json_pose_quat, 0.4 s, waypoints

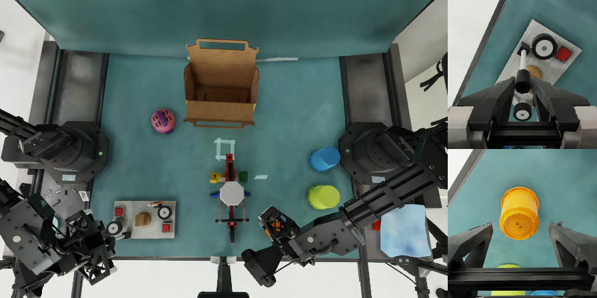R -230 -155 84, 1 -1 -100, 76 65 0, 65. L -247 285 151, -3 0 -100, 86 51 -3, 17. Camera -152 -1 784, 21 0 -98, 0 -100 0
{"right": {"position": [-0.230, -0.155, 0.084], "rotation": [0.006, 0.417, 0.909, -0.004], "gripper": 0.065}, "left": {"position": [-0.247, 0.285, 0.151], "rotation": [0.012, -0.496, -0.868, 0.009], "gripper": 0.017}}

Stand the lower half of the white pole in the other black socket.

{"right": {"gripper": 0.066}, "left": {"position": [-0.246, 0.283, 0.143], "rotation": [0.013, -0.495, -0.869, 0.010], "gripper": 0.000}}
